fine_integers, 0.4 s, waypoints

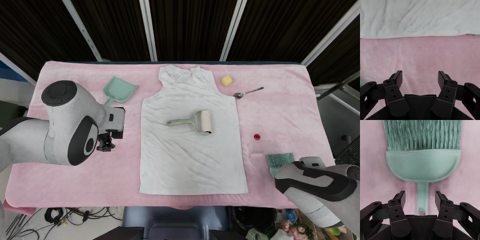R 287 -456 27, -2 1 -100, 9 -100 -1, 50. L 434 233 179, 1 0 -100, -100 -4 -1, 60. Camera 244 -20 851, 36 2 -93, 3 -100 0
28651,-45590,2688,-31275,-1351,285,5015,43377,23346,17851,-22567,21762,-69,5969

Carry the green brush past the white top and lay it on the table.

28748,-45994,2164,-31393,-1478,15,5017,43177,23340,17851,-22626,21803,19,6033
